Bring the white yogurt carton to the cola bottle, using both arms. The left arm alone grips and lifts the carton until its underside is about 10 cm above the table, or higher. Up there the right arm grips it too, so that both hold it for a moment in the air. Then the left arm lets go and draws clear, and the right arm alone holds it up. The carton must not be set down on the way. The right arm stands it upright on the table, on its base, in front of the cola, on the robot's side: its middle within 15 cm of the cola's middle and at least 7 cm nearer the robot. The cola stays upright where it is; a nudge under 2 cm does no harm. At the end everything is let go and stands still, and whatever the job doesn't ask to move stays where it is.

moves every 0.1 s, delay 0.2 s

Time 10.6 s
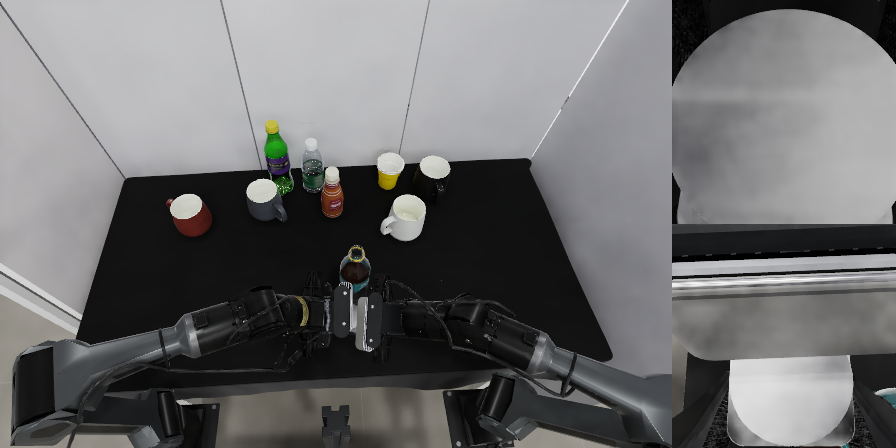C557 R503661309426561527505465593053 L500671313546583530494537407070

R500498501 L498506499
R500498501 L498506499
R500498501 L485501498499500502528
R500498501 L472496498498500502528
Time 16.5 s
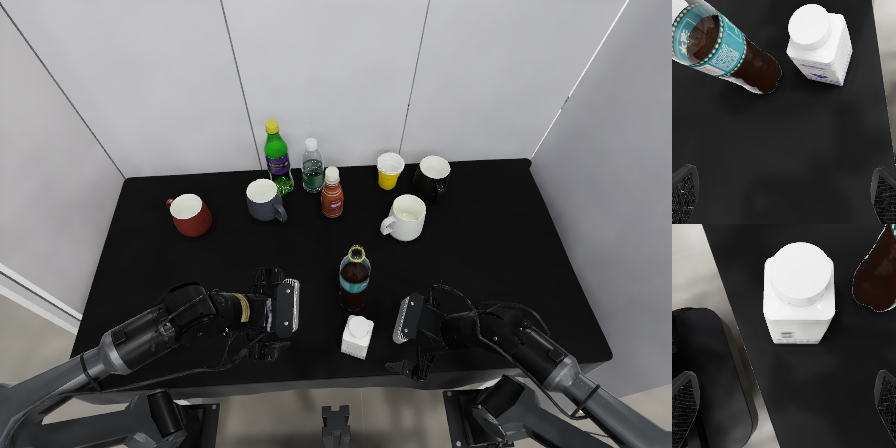C557 R528679303444581516530502595099 L479664310545584530494537407098

R500491503503501502500
R500491504503501502500
R499492504503501501500
R499494503
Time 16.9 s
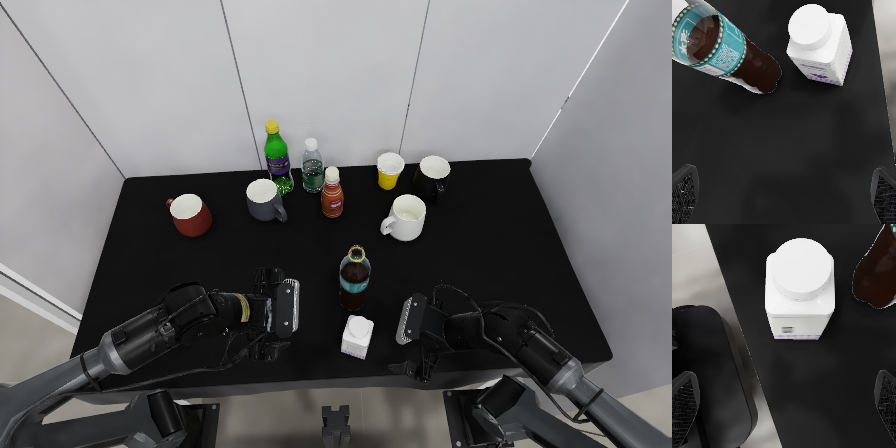C557 R529679303444581516530502595099 L479664310545584530494537407098

R500496502
R500498501
hold
hold
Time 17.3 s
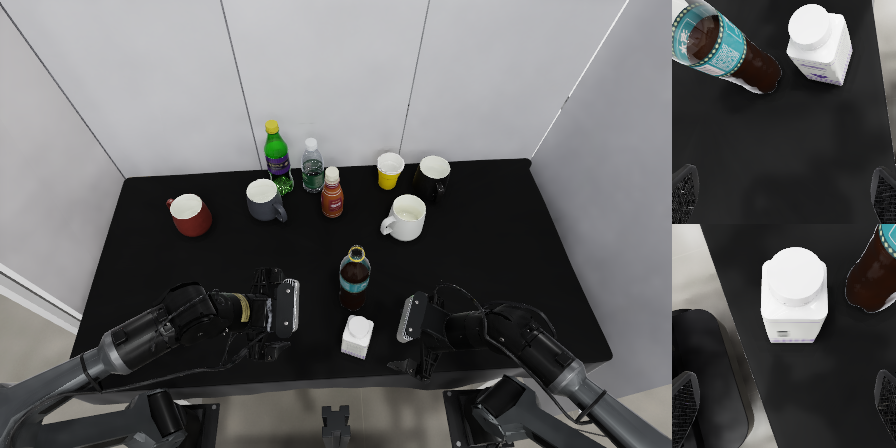C557 R529677303444581518531500595099 L479664310545584530494537407098

hold
hold
hold
hold
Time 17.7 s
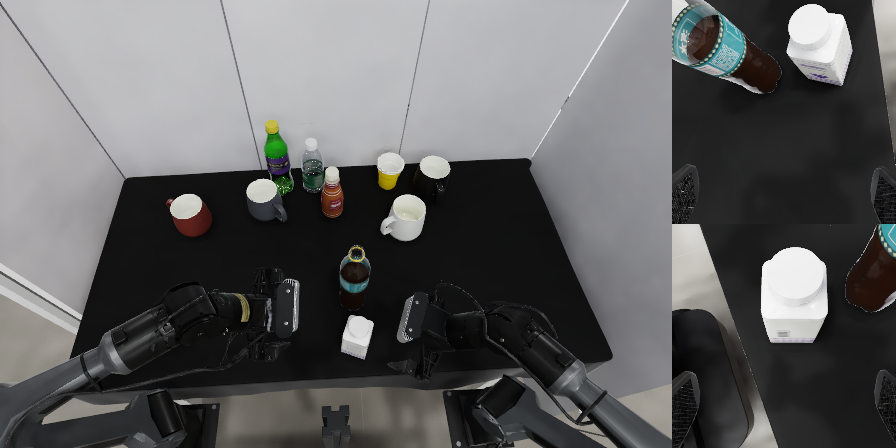C557 R529677303444581518531500595099 L479664310545584530494537407098

hold
hold
hold
hold
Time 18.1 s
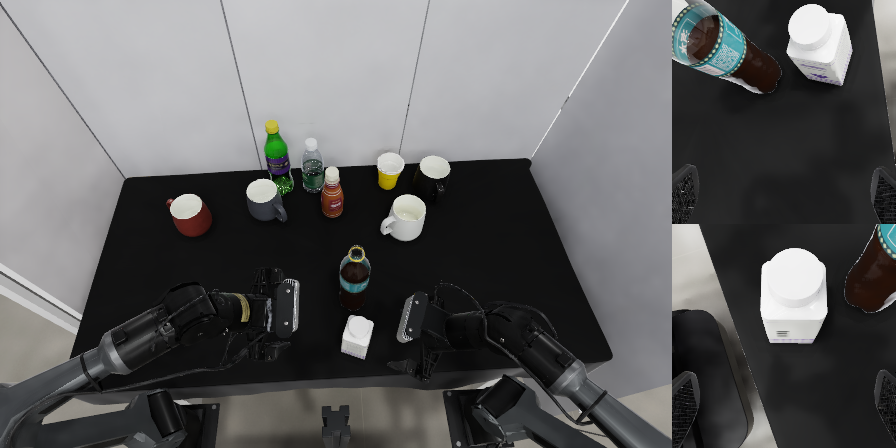C557 R529677303444581518531500595099 L479664310545584530494537407098

hold
hold
hold
hold
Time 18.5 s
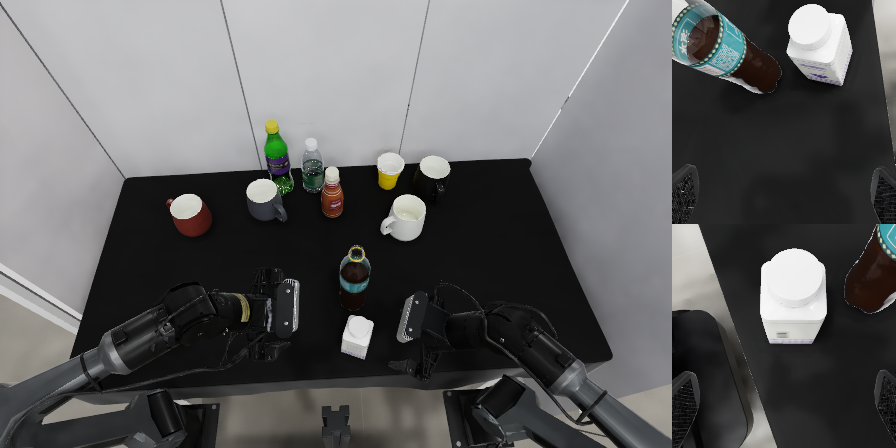C557 R529677303444581518531500595099 L479664310545584530494537407098

done
